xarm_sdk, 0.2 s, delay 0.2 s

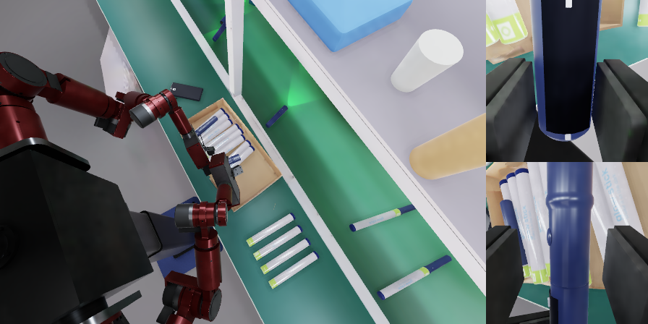R 418 49 156, 31 58 -75, -7 -78 -63, 38. L 354 80 133, 2 -62 -79, -7 -78 62, 26. Camera 344 -169 940, 16 25 -96, 87 -49 2
right.set_servo_cartesian([418.1, 49.4, 155.8, -140.1, -11.8, -14.7])
right.set_gripper_position(414)
left.set_servo_cartesian([354.1, 80.2, 133.1, 141.8, -3.3, -2.2])
left.set_gripper_position(280)

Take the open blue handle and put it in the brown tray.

right.set_servo_cartesian([420.4, 53.6, 145.8, -140.7, -12.2, -14.1])
right.set_gripper_position(412)
left.set_servo_cartesian([354.0, 80.3, 132.9, 141.8, -3.3, -2.3])
left.set_gripper_position(217)
